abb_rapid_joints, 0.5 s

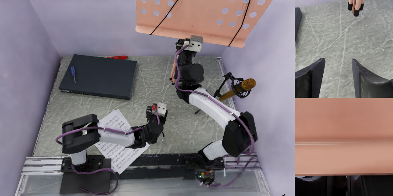R joints 32 83 65 58 37 -24, 414 -184 475, 84 -18 51, -20 -98 -3, 19. L joints -78 102 51 40 -63 -8, 234 -74 169, 96 -25 -9, -26 -97 -2, 44. Camera -178 7 959, 51 -3 -86, -2 -100 2
T_ROB_R: MoveAbsJ [32.0,83.4,65.1,57.8,36.6,-24.4], vmax, fine, tool0;
T_ROB_R: g_MoveTo 18.5;
T_ROB_L: MoveAbsJ [-77.6,101.9,50.6,40.4,-62.6,-8.1], vmax, fine, tool0;
T_ROB_L: g_MoveTo 44.3;

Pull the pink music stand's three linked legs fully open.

T_ROB_R: MoveAbsJ [33.0,82.8,70.7,49.6,37.9,-20.6], vmax, fine, tool0;
T_ROB_R: g_MoveTo 0.0;
T_ROB_L: MoveAbsJ [-74.9,116.1,65.6,45.9,-64.0,-2.0], vmax, fine, tool0;
T_ROB_L: g_MoveTo 44.8;
